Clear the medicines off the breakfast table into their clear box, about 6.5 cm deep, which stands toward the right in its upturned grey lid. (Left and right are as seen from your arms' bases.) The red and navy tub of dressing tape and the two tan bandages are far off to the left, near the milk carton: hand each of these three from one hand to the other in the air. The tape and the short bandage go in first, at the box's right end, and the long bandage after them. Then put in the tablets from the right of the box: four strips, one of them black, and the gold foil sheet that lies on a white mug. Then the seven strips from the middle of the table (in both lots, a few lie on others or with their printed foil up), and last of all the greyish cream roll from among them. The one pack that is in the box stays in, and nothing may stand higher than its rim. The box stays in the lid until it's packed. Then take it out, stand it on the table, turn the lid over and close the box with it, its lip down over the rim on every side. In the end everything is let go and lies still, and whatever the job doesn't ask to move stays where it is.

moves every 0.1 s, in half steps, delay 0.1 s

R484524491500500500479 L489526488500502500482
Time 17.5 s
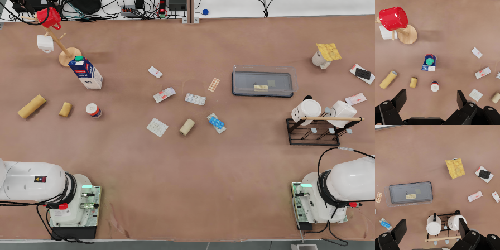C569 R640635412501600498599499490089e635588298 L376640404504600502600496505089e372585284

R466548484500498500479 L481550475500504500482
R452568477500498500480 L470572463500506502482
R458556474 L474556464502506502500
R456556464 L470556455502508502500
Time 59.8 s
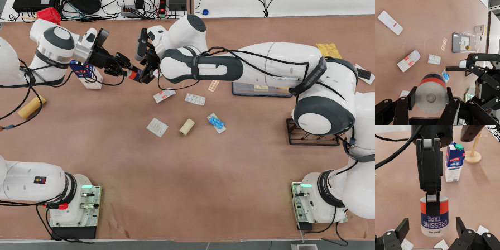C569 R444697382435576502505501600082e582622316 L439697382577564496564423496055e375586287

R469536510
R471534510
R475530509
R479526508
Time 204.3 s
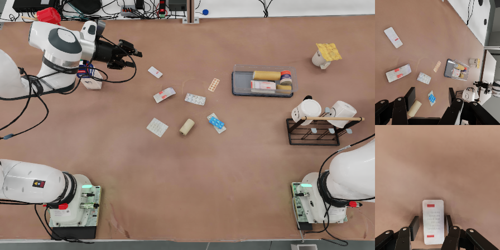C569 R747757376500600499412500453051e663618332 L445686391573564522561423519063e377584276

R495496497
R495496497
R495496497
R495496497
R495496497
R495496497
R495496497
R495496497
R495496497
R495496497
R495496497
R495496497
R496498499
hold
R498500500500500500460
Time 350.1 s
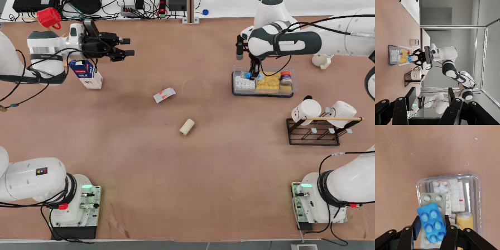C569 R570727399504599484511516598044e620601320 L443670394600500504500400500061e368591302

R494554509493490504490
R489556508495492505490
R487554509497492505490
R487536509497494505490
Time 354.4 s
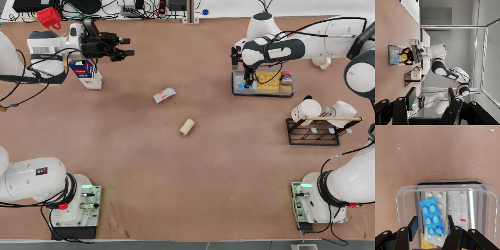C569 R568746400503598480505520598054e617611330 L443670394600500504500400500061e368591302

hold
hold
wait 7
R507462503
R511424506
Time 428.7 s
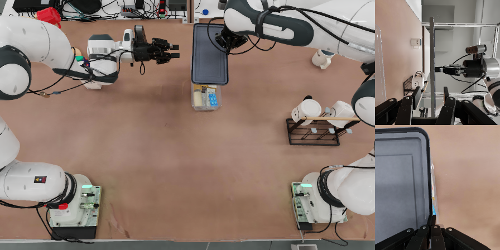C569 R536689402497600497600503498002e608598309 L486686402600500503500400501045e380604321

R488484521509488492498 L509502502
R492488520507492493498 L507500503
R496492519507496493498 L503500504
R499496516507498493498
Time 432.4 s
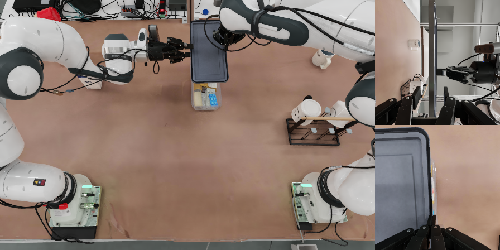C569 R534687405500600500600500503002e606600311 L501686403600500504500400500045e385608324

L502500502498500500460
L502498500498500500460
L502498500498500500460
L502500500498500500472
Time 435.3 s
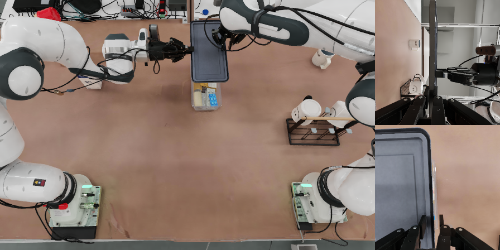C569 R534686405500600500600500503026e606599310 L501686404600501504501400501010e385608324

R541450483498500513500
R565466470498498519500 L500498498491500498491
R582490461497496523500 L500498498479500498491
R593510454497496527500 L500498498469500498491
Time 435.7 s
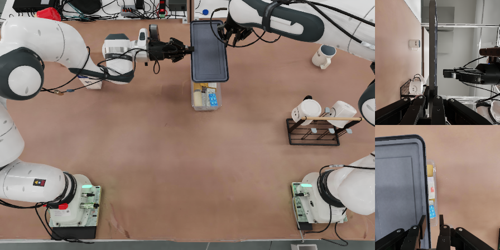C569 R538679404494600500600506502026e611596306 L501686404600501504500400502010e385608324

R586536443500498529500 L499498496463500497491
R576550433500498531500 L499498496461500498491
R562560426502498530500 L499498496459500498491
R553564422502498530500 L499498496459500498491
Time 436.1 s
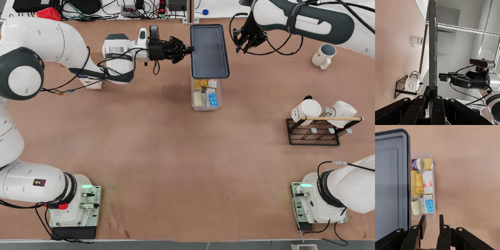C569 R549683397480598498598520502026e620589297 L501686404600501504500402518010e385608324

R549566422504498528500 L499498496458500496491
R546564425504500528500 L499498496459500498491
R536542448504500520500 L497500496453500497491
R528522468504500511500 L497500496448500496491
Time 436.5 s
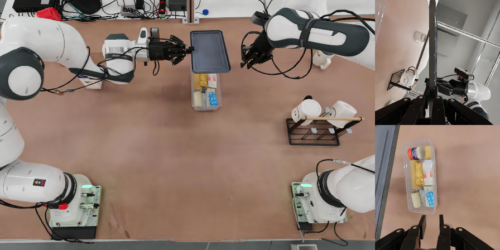C569 R554693387466594497594534502026e625586289 L501686404600501504499407537010e385608324

R518502488505498505500 L498500498444500497491
R508494500505498505500 L498500498442500498491
R505494505505498505500 L496502499440500496491
R505498505505498503500 L496502499440500496491
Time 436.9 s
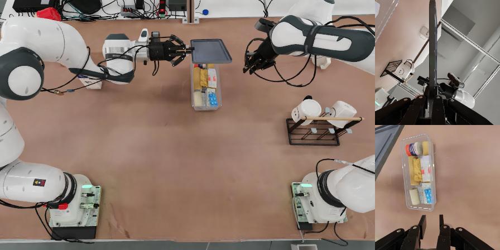C569 R556695383464593497593536502026e627585286 L501686404600501504498420560010e385608324

R507500503 L494504499440500498491
R506500501 L494504499440500498491
R504498499 L493506497440500498491
L493508497440500498491
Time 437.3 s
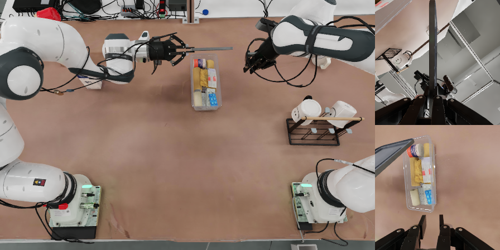C569 R557695384463593499593537503026e628585286 L501686404600501505497440580010e385608324

L493510495440500498491
L493514495441502500491
L493516495441502500491
L493518493441502500491
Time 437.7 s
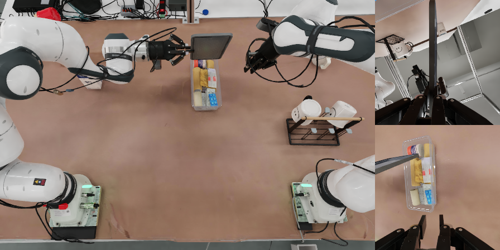C569 R557694384463593499593537504026e628585285 L501685404600500505496465594010e384608325

L493522493441502500491
L493524493441502502491
L490528492441502502491
L490532492441502502491
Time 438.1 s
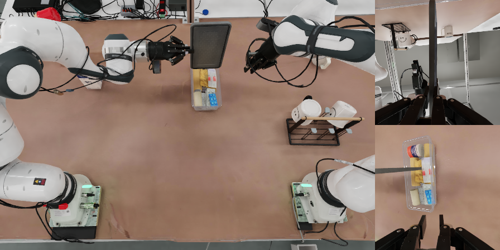C569 R557694384463593499593537504026e628585285 L500687405600501505495493600010e384609325

L490536490440502504491
L488540490440502504491
L488544490440502504491
L488544490442502504491
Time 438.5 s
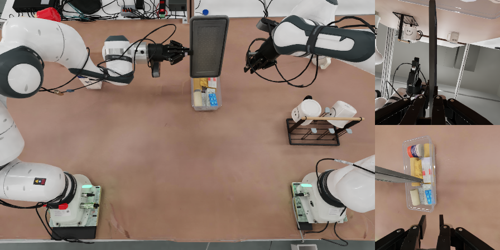C569 R557694384463593499593537504026e628585285 L500690405600502506494522597010e384610326

L485546489442502506491
L487546488442502506491
L485548489442502506491
L487548488442502504491
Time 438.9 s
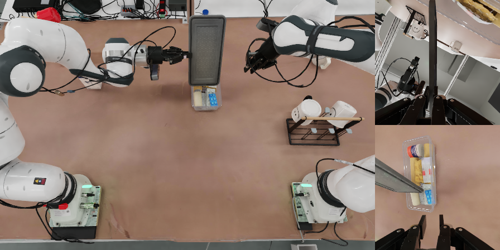C569 R557694384463593499593537504026e628585285 L498695405600505506493548587010e384611327

L485552489440500504491
L485556489440500504491
L485560489440500506491
L485560489442500506491
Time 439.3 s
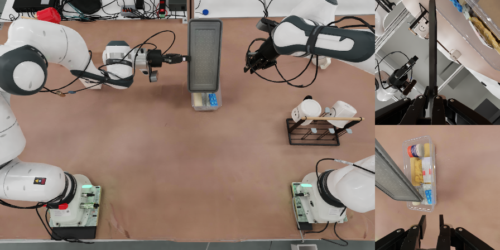C569 R557694384463593499593537504026e628585285 L497700404600507506491568572010e383613329

L484562491442500506491
L484562493442500506491
L484566493442500506491
L485568497442498506491
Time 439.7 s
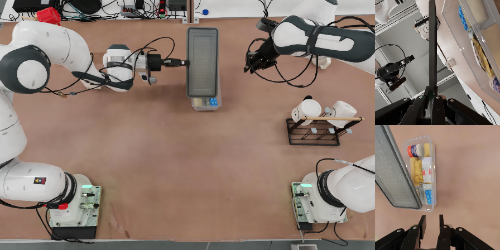C569 R557694384463593499593537504026e628585285 L495709403599511505488588547010e383616331

L487570498446498505491
L490566500452498504491
L492560502458500503491
L494546501470500502491
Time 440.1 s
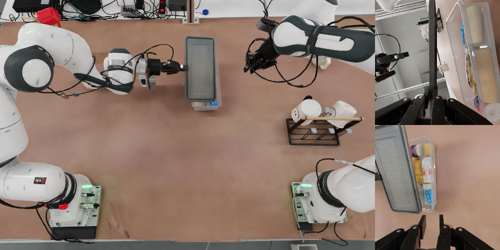C569 R557694384463593499593537504026e628585285 L494716403599513505486596525010e383619334

L495540503474502503491
L496534501478502502491
L496532501478502504491
L496532499480502504490
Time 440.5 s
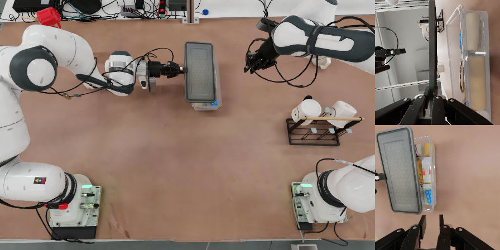C569 R557695384463593499593537504026e628585285 L493721403599514505486598512010e383622336

L496532499480502504490
L496532499480502504490
L496532499482502504490
L498528498486504503490
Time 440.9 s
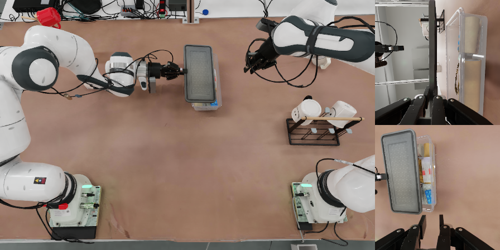C569 R557695384463593499593537504026e628585285 L493724403599515505485599503010e383623337

L498522498490504502490
L498516498493504504490
L500514498495504503490
L499512496495506503490
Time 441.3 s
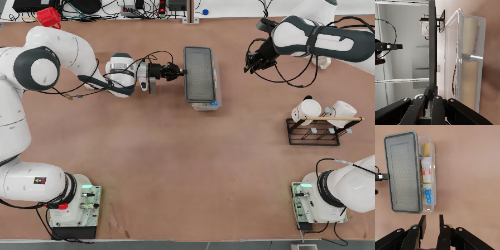C569 R557695384463593499593537504026e628585285 L493726403599515505485599500010e383624337

L499512496495506503490
L500510498496504501490
L498508500
L498506500
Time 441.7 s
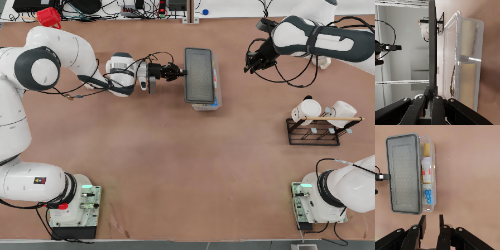C569 R557695384463593499593537504026e628585285 L493727403599516503484599499010e383625338

hold
hold
L500494500
L500494500
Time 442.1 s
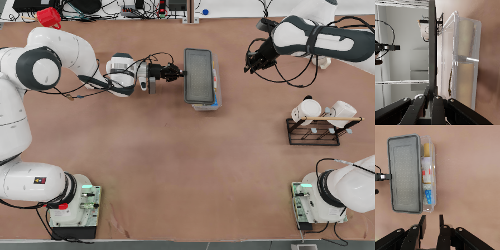C569 R557695384463593499593537504026e628585285 L492728403599516503484599499010e383626338

L502494498
L502494498
L502496498
L500496498
hold
